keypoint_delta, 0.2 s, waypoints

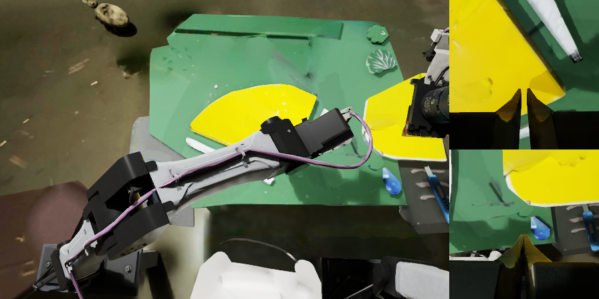R 335 599 212, 5 95 31, 99 1 -16, 0. L 103 697 206, 22 90 39, 41 27 -87, 6. Camera 739, -4 96 28, 100 4 0

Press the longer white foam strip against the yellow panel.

R457528555486503489486505491 L462475482487511469505509483
